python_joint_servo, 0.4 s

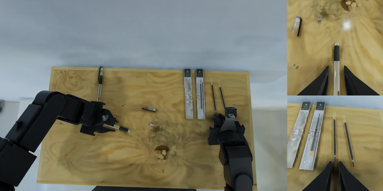R joints -7 8 2 -92 -8 3 52, 477 -227 14, 73 6 -69, 9 -100 1, 14. L joints 52 -27 -63 56 8 -75 5, 442 115 15, -19 -65 -73, -97 26 2, 26. Camera 364 10 816, 22 1 -98, 2 -100 0
right.servo_j([-0.117, 0.137, 0.032, -1.605, -0.142, 0.059, 0.900])
right.gripper.move(0.014)
left.servo_j([0.903, -0.480, -1.097, 0.979, 0.138, -1.312, 0.079])
left.gripper.move(0.026)

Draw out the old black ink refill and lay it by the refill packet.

right.servo_j([-0.123, 0.142, 0.012, -1.781, -0.156, 0.053, 1.066])
right.gripper.move(0.015)
left.servo_j([0.992, -0.557, -1.144, 1.068, 0.408, -1.344, -0.097])
left.gripper.move(0.028)
